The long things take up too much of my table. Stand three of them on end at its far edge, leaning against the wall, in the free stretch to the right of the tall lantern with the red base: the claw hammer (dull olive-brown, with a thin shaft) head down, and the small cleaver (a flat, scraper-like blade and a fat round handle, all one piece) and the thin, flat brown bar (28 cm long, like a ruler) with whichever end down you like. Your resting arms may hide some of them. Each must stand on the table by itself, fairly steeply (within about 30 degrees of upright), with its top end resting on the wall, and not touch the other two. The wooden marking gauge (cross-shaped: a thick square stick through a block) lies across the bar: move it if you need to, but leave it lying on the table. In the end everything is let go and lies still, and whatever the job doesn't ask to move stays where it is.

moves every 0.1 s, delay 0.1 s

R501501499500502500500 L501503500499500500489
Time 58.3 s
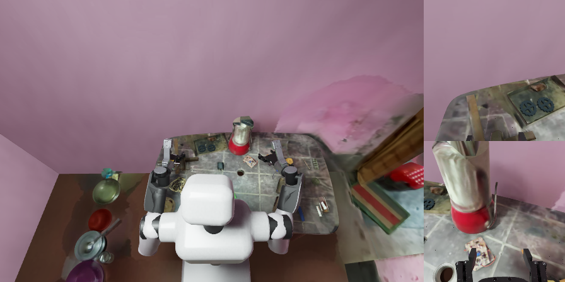C557 R571782413474557578595502530070e568776290 L440781415512557581599499486071e420774289

R502502498499504500500 L501506500499499500489
R502505495498509501500 L502513501497498500493
R503506494498513501500 L504518501496497500500
R501509492497516502500 L505522501495496500500
R501509491497517503500 L506523501494496500500e508503507
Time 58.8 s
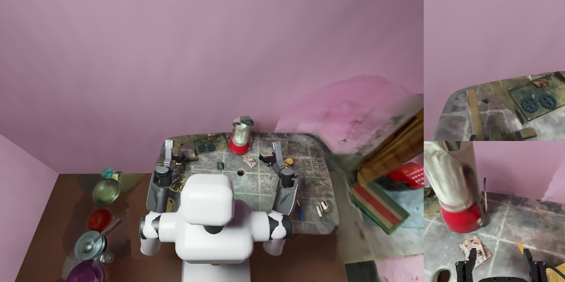C557 R574784412487559580599503514070e560777289 L441786415509560579599499489060e422775289

R500509490497518503500 L505523501493496500500e507502509
R502510490497519502500 L506521501493496500500
R500510490497518503500 L506519501494496499500
R500509491497518504500e469496496 L507518502494496499500
R501508492497519503500e489498493 L504516501494496500500
